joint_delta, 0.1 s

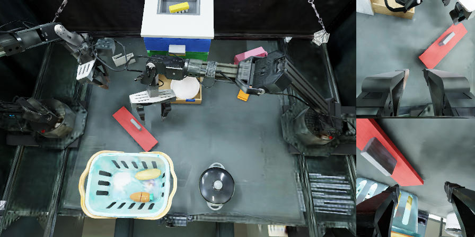R joints -12 51 -44 29 84 54, 1 106 63, -48 8 -87, 30 -92 -25, 60. L joints 54 -24 48 -32 64 60, 114 267 126, -23 -42 -87, -96 -5 28, 21. Camera -244 3 777, 34 2 -94, 3 -100 -1

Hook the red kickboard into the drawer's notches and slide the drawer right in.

R496478531528460590502 L500500500500500500501
